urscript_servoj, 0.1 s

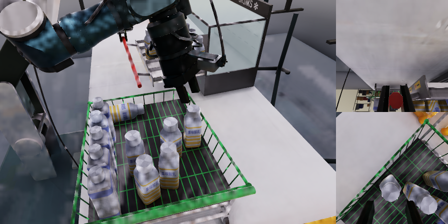R joints -16 -62 -16 -111 -46 94 -32, 344 -488 235, 26 -27 -93, -71 -71 1, 46. L joints -1 56 -5 -124 77 67 -26, 204 201 130, 3 -57 -82, 100 6 0, 15. Camera 195 -957 575, 15 76 -63, 98 -21 -3
servoj([-0.2835, -1.0846, -0.2799, -1.9327, -0.7948, 1.6385, -0.5596]) # right
rq_move(10) # right
servoj([-0.0105, 0.9756, -0.0879, -2.1658, 1.3409, 1.1670, -0.4530]) # left
rq_move(176) # left

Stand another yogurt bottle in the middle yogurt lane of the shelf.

servoj([-0.2871, -1.0725, -0.2556, -1.9020, -0.7745, 1.6028, -0.5702]) # right
rq_move(6) # right
rq_move(255) # left
